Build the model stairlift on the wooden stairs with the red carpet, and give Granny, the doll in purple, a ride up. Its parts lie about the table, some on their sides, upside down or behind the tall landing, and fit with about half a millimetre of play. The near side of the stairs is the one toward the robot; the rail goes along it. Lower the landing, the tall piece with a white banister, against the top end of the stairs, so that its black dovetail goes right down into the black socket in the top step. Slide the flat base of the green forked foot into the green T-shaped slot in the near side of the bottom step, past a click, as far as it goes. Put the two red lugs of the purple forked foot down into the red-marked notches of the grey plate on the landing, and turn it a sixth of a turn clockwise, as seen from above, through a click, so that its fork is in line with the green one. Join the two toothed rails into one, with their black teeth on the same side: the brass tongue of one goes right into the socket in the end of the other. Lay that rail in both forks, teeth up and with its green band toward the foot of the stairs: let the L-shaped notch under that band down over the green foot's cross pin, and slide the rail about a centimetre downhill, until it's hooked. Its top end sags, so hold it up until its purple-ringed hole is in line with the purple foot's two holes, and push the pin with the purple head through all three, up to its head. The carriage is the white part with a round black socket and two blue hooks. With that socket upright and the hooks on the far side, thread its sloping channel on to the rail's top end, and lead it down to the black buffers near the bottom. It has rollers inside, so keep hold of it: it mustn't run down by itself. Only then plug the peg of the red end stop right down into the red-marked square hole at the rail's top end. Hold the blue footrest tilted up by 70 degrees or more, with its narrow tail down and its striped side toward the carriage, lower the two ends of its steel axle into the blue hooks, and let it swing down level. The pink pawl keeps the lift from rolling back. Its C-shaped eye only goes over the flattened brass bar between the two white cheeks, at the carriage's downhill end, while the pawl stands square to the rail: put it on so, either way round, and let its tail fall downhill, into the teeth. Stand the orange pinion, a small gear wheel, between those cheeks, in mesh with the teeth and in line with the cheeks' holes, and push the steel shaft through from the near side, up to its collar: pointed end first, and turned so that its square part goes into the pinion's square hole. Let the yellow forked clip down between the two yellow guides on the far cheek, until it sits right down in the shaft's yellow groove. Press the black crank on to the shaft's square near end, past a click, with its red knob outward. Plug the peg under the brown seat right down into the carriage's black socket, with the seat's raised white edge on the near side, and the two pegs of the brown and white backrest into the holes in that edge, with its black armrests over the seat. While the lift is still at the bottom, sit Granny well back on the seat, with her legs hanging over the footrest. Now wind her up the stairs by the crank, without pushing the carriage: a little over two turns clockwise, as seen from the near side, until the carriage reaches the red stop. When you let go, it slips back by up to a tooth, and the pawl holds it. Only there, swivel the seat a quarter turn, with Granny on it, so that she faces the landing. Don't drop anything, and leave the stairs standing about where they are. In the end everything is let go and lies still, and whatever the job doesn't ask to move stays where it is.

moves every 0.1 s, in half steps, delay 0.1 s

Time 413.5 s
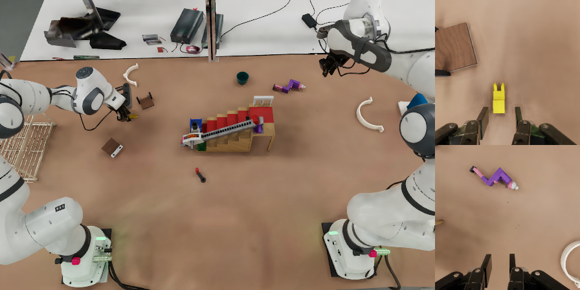C564 R613733450500600500593500537026e632642334 L387799439518598504519501402038e342663348

L503508507
L502504504
hold
hold
L497498498
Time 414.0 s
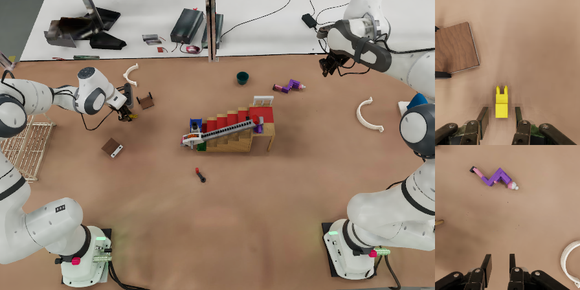C564 R613733450500600500593500537026e632642334 L388801440519598504520501402038e342664349

L497498498
L498498496
L499498497
L499498497
L499498497
L499498497
L499498497
L499498497
L499498497
L499498497
L499498497
L499498497
L499498497
L499498497
L499498497
L499498497498500499462
L499498497498500499462
L499498497498500499462
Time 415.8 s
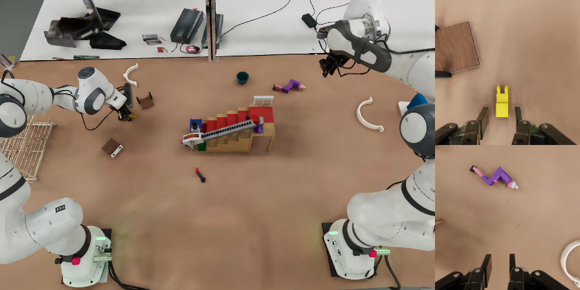C564 R613733449500600500593500537026e632642334 L387801440518598504520501402030e342664349

L499498497498500499477
L499498497498500499484
L499498497498500499484
L499498497498500499484
hold
hold
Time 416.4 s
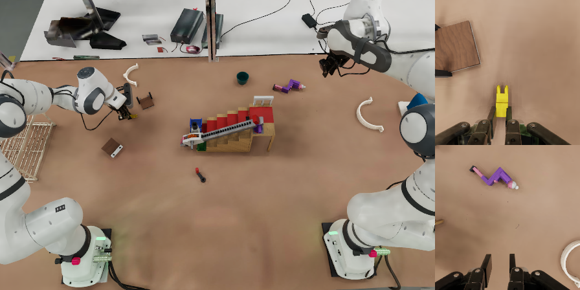C564 R613733450500600500593500537026e632642334 L387801440519598504520500402016e342664349

hold
hold
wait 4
L500494500
L500488500
L500480500
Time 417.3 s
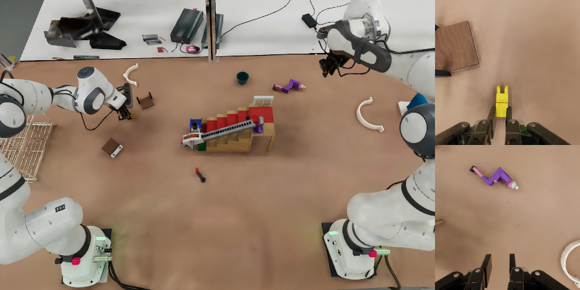C564 R613733450500600500593500537026e632642334 L387800440519598504521500402016e342664348

L497472501
L496464500
L494458499
L494454499
L495454497
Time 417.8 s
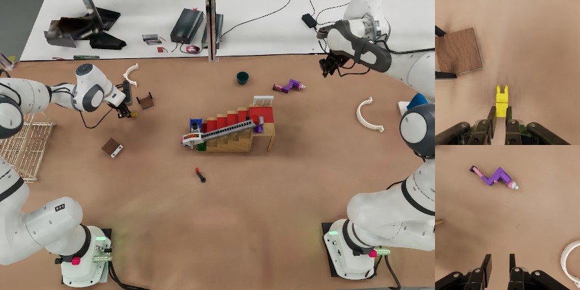C564 R613733450500600500593500537026e632642334 L388795440520598504521499402016e342661347

L505450491505506503490
L517446484510510503490
L538448472519522504490
L556450466529530506490
L563456461535536507490
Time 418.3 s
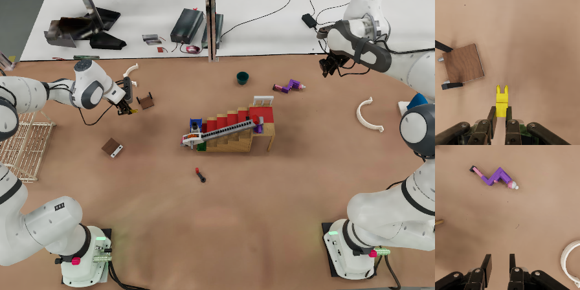C564 R613733450500600500593500537026e632642334 L392788439520598507515504401016e343657343

L563462458539538512490
L558464463540540515490
L556466466542540516490
L554464472542538516490
L554464477541536518490
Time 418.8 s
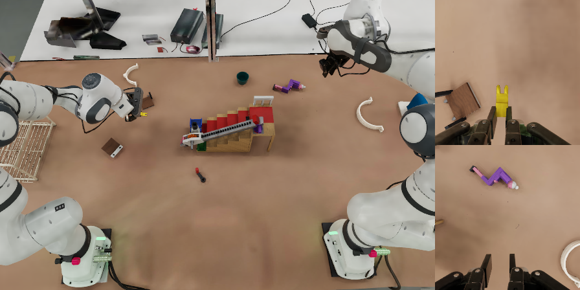C564 R613733450500600500593500537026e632642334 L406782432520595523490526404016e351649337

L556462478542534519490
L557458479541532520490
L559456480538530518490
L548458487528522512490
L546460490524520510490
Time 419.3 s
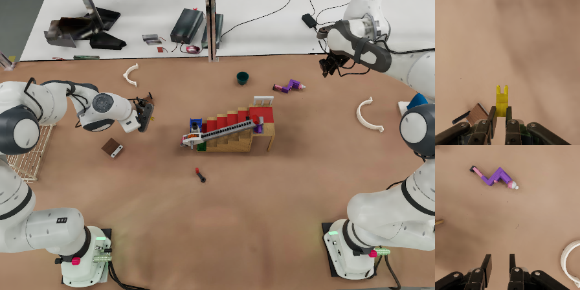C564 R613733450500600500593500537026e632642334 L415779427515590541465544417016e365645333

L533468499521516508490
L537472497526520511490
L548472494528526515490
L557470490534530521490
L565466490538530523490
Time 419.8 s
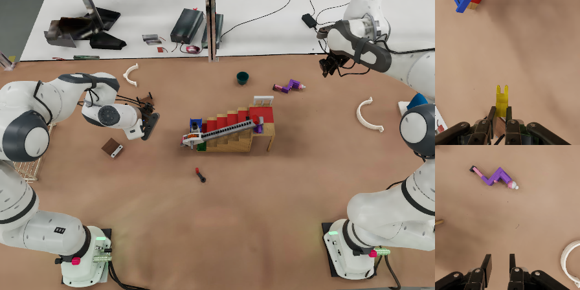C564 R613733450500600500593500537026e632642334 L422775424514584553448552432016e373642328

L568464488538530526490
L566462484538530526490
L558466477536528529490
L554466472536528529490
L554466469537528532490
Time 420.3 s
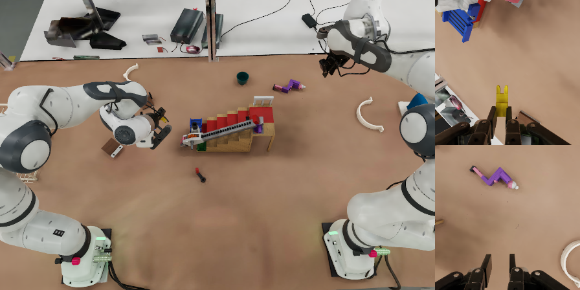C564 R613733450500600500593500537026e632642334 L435771422511572569429554455016e378640324

L555464468535530535490
L556464469535530538490
L559464468535528538490
L561464469534526540490
L563464466534524540490
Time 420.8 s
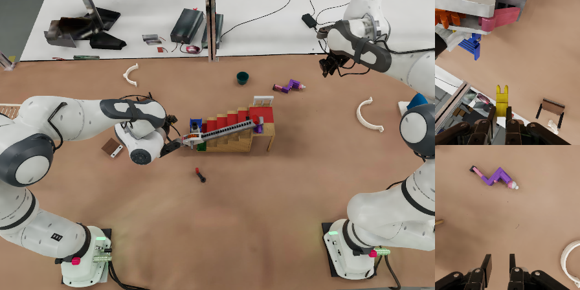C564 R613733450500600500593500537026e632642334 L445766417508557582412543478016e383639319

L566464465532522540490
L568466464532520540490
L574468463531518542490
L578474463528516543490
L561490474519512530490
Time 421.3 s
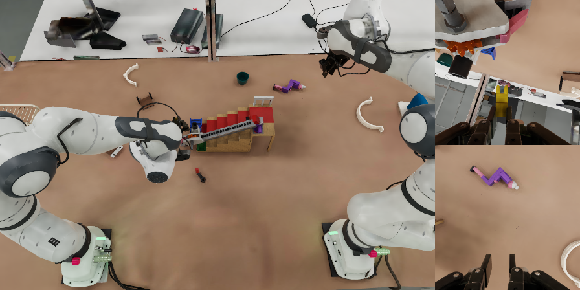C564 R613733450500600500593500537026e632642334 L456758411504540592402521496016e388639316

L560502478515510525490
L557508483512508523490
L558510486512506523490
L558512489507506519490
L555520491506504513490
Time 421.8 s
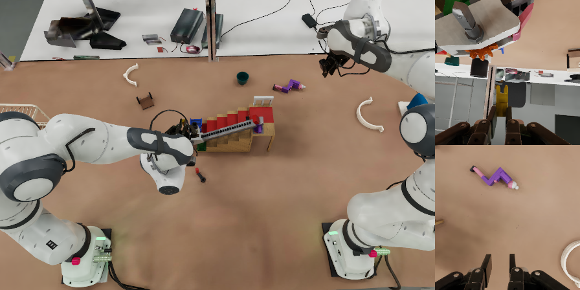C564 R613733450500600500593500537026e632642334 L463756407503532595400507501016e392640315

L548528494504504509490
L542532497502502508490
L540534496500502507490
L534530497
L532528498
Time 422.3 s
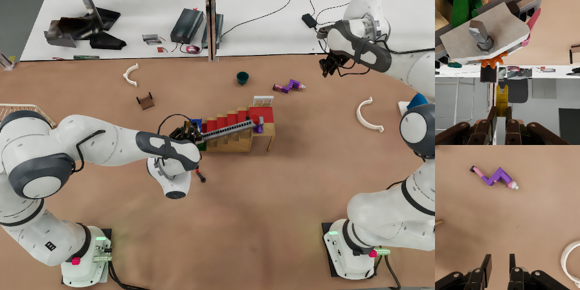C564 R613733450500600500593500537026e632642334 L467758406502529596400502502015e396643318

L529530499
L527530498
L527526498
L529522499
L529518499
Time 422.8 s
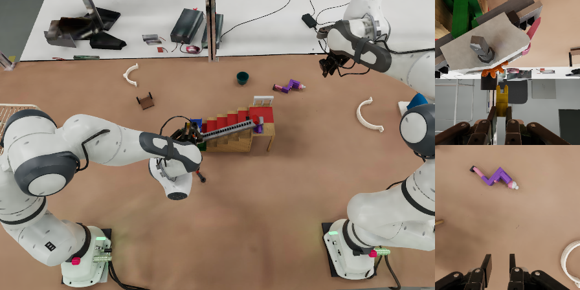C564 R613733450500600500593500537026e632642334 L467760406501529596400501501015e397644319

L529514499
L529514499
L529514499
L523514500
L515512502
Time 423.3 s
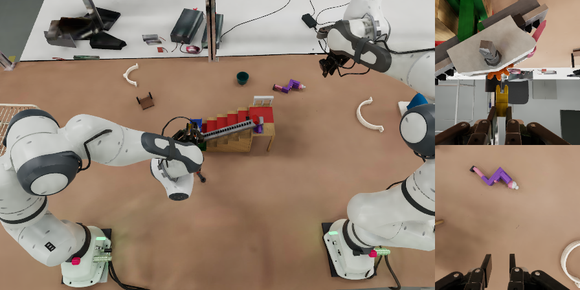C564 R613733450500600500593500537026e632642334 L469761405503529596400501502015e398645320

L507508504
L501502505
L498496503
L499494502
L500494500
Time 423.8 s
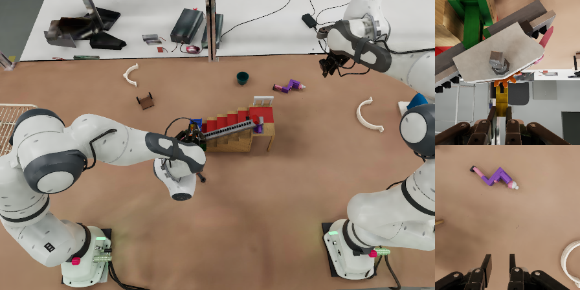C564 R613733450500600500593500537026e632642334 L470763406502530596400501502015e400646322

L501494498
L501494498
L501494498
L501494498
L499494497
L498494499
L498494499
L497496498
L494498494505500499490
L493502489510496499490
L490506485514494497490
L493514481514494497490
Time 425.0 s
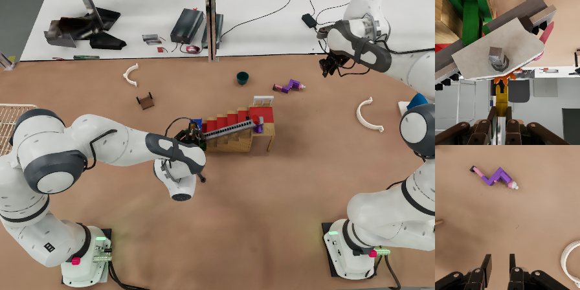C564 R613733450500600500593500537026e632642334 L470762406502527596400500502015e400647321

L493524484509494496490
L495534490505494496490
L495532497500494496490
L494528499500494496490
L496524502500494493490
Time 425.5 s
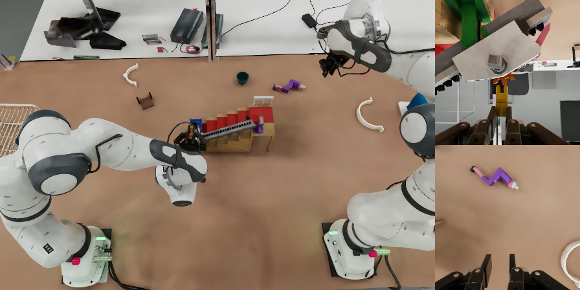C564 R613733450500600500593500537026e632642334 L470762403501522598400499502015e402648321

L496522502500494493490
L497522501500496493490
L497522501499496495490
L497520501
L501516503
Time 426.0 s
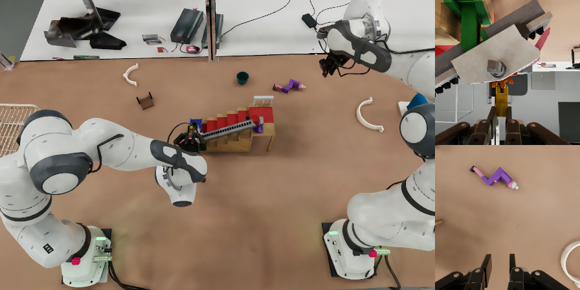C564 R613733450500600500593500537026e632642334 L469764403501522598400501501016e403648322

L502508504
L503502502
hold
hold
hold
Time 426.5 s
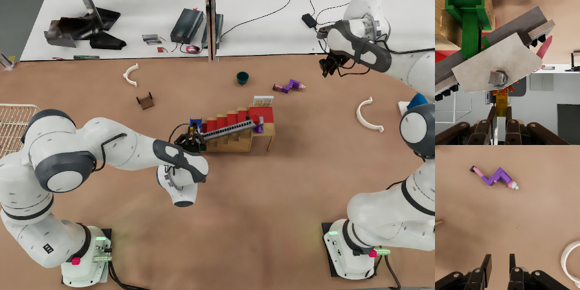C564 R613733450500600500593500537026e632642334 L470765404500522598400502500016e404650323

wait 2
L498498499
L498500499
L498502499
L497504498
L498504496
L499506495
L498506492
L498506492
L497506489
L497508489
L497508489
L496510491
L495512492
L494512494
L496514495
L497514498
L497512498
L497510498
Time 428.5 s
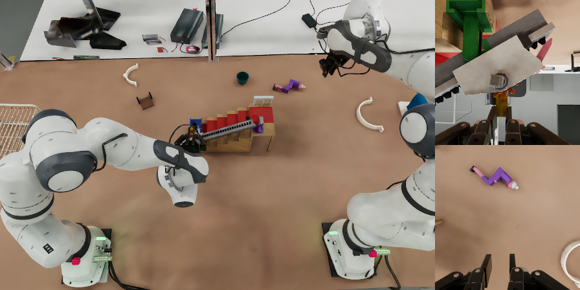C564 R613733450500600500593500537026e632642334 L470766403500522597400501500015e404650324

L498510499
L498508499
L498508499
L498508499
L498506499
L501504498
hold
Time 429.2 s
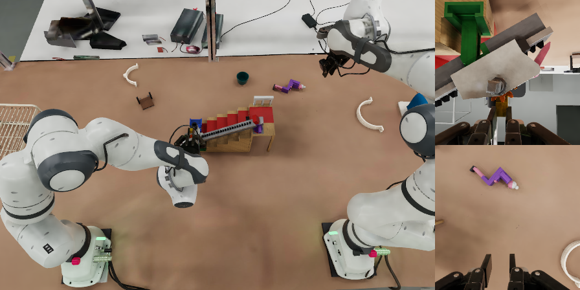C564 R613733450500600500593500537026e632642334 L469767403500522597400501499015e405651324

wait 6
L501506498500498500490
L500512496
L499514497
L501516498
L499520497
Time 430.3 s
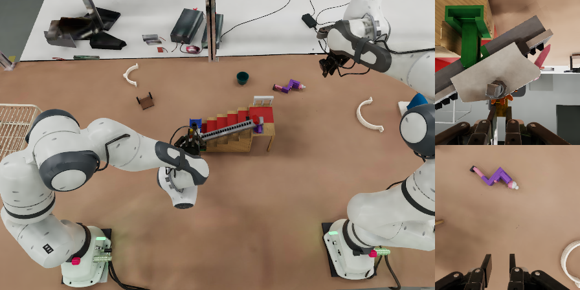C564 R613733450500600500593500537026e632642334 L469768403500522598400501499015e405651324

L499524497497498501490
L498526496495498501490
L498530496493498500490
L497526493493498500490
L497526493493498500490
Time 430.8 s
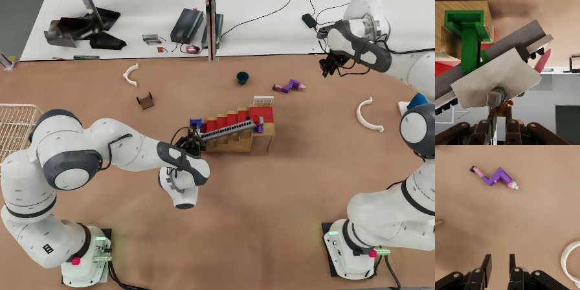C564 R613733450500600500593500537026e632642334 L469769403499521598400501499015e406652325

L499514497496500500490
L501502498500500500490
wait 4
L500500500500500500527
L500498500500500500527
L499498497500500500527
L499498497500500500519
L497494493500500500507
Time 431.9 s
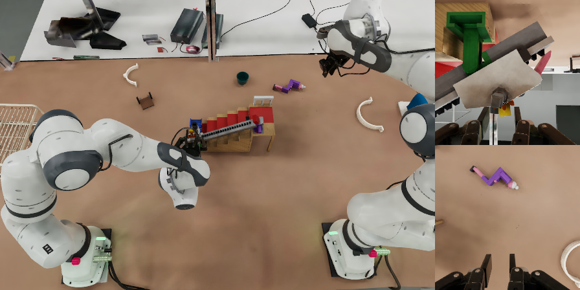C564 R613733450500600500593500537026e632642334 L470769402500522598400501499039e407652325

L496492488
L495490478
L492486467
L488482455
L486478447
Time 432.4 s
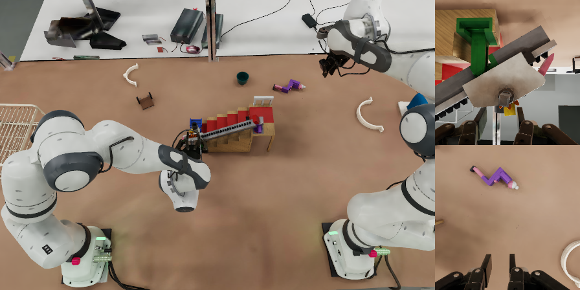C564 R613733450500600500593500537026e632642334 L471770399501522598400501501043e407652324

L481474442
L481468439
L480460441493494496500
L480452444485494493500
L482456452473496486500
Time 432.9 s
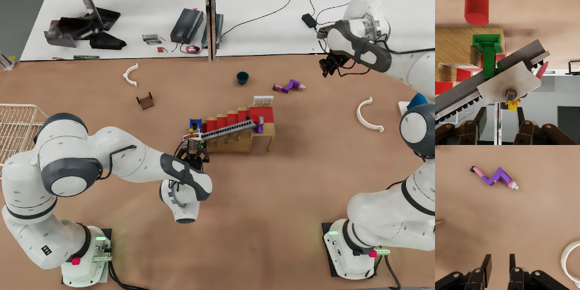C564 R613733450500600500593500537026e632642334 L472770389501523597400502501043e408651321

L484466460462496482500
L482474468455496477500
L478480475452494478500
L477486477452492478500
L478490475453492481500
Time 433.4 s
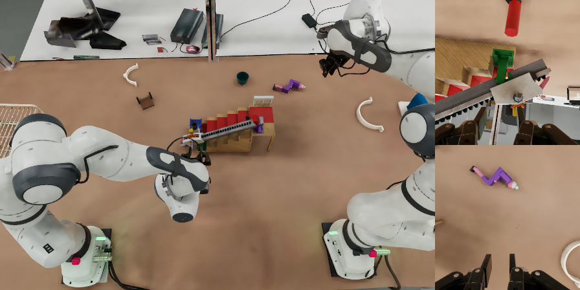C564 R613733450500600500593500537026e632642334 L475770381504546589401514497043e400644315

L482492472452492483500
L486492473454492484500
L488488474453492485500
L491486476453492485500
L495486478453492485500
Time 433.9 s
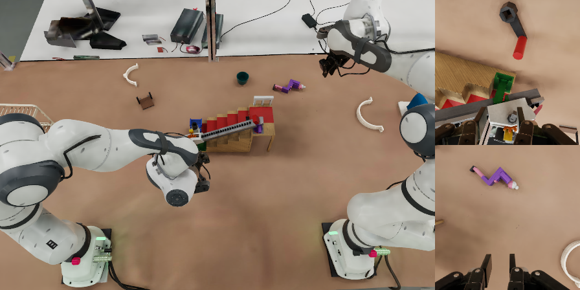C564 R613733450500600500593500537026e632642334 L475773376507571570404524485043e392640313

L498484480455492485500
L501486482455492485500
L503486483455492485500
L505486484454490486500
L505486484454490486500
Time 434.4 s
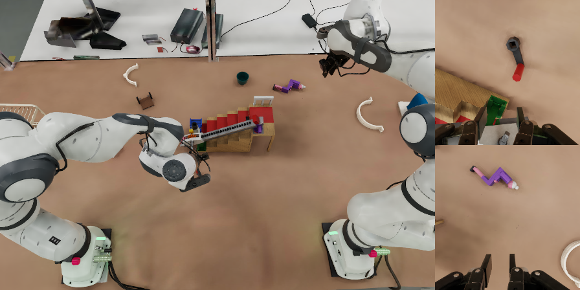C564 R613733450500600500593500537027e632642334 L475776371509589545408525469043e388639315

L506490483454490486500
L507496481454490486500
L508502479455490489500
L512508479453490488500
L514512481451488492500
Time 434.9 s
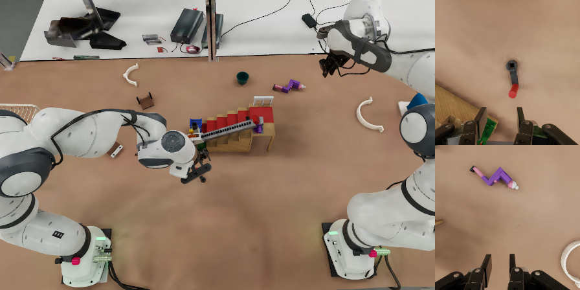C564 R613733450500600500593500537027e632642334 L475777365511598514414517452043e385640319

L519512484451488492500
L524514487449488492500
L529514487449488492500
L529508494463492492500e491534565
L529508502476496490500e496528549
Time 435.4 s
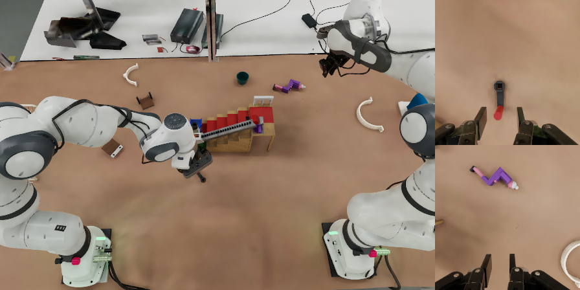C564 R613733450500600500593500537027e632642334 L476782360511598486419501441043e383644328

L526506504486498492500
L519504504492500493500
L515504507494502494500
L516502508497502493500
L517504510497502493500
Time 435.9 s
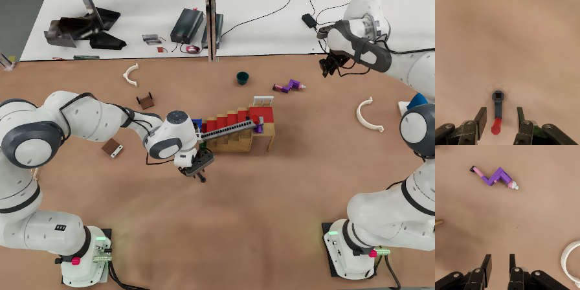C564 R613733450500600500593500537027e632642334 L477786358512597480420498440043e383648334

L519504511499500495500
L518500513500500493500
L518494516500500493500
L517490518502500492500
L518488520502500492500
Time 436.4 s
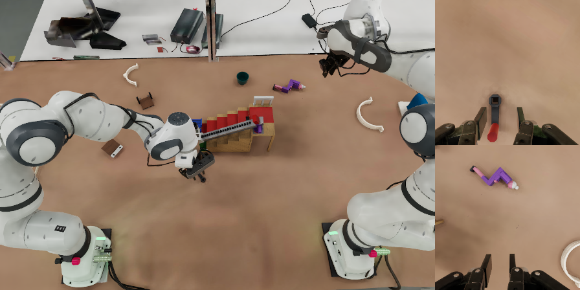C564 R613733450500600500593500537027e632642334 L477788357512597478420496440043e384649336

L518486520502500492500
L516486519502500492500
L513488517501502494500
L508492510
L504496505
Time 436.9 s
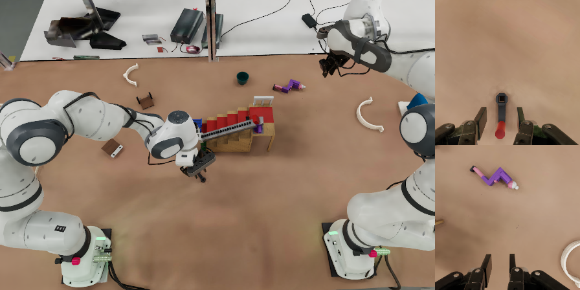C564 R613733450500600500593500537027e632642334 L479787359514597480420499440043e384649336

hold
hold
hold
hold
L500518496
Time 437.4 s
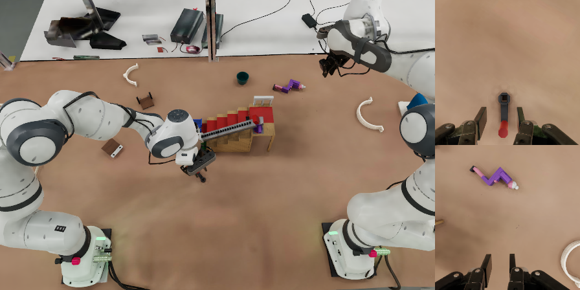C564 R613733450500600500593500537027e632642334 L479786360515597479420500440043e384650336

L502534492
L505548489
L507552485
L507546488
L505538491
L505530496
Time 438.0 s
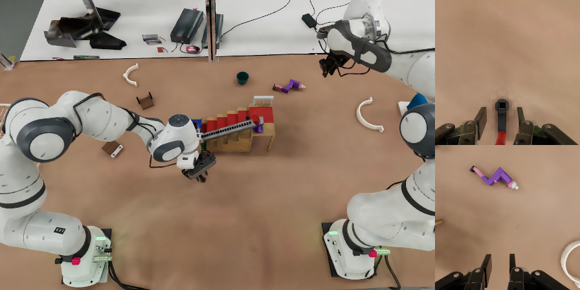C564 R613733450500600500593500537027e632642334 L480793358516596478420499441043e386652339

L504524500
L505520503
L506518501
L506520501
L506516501
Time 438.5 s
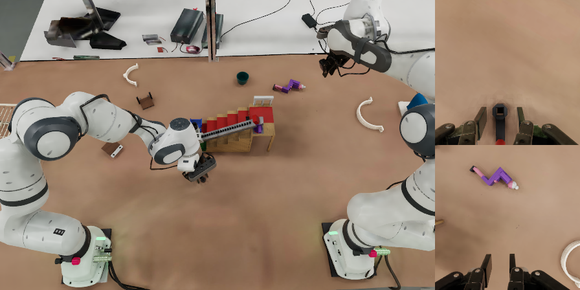C564 R613733450500600500593500537027e632642334 L481798357516596477419500442043e388655341

L504514500
L505512503
L503508502
L502506504503496502500
L502504504503496502500
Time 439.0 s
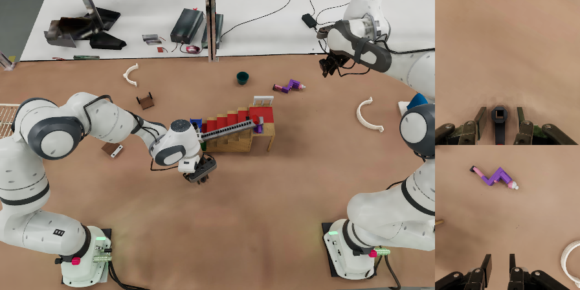C564 R613733450500600500593500537027e632642334 L481800356516596477419500442043e389656342

L502502504503496502500
L502502504503496502500
hold
hold
hold
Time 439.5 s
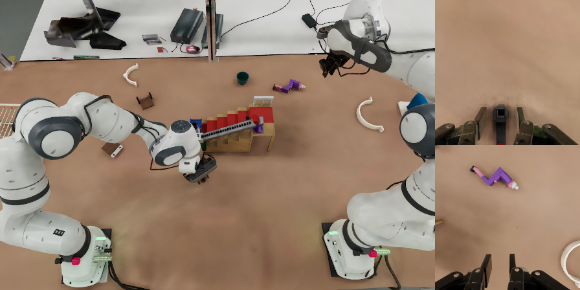C564 R613733450500600500593500537027e632642334 L481800357516596479419500441043e389656342

hold
hold
hold
hold
L500500500500500500460
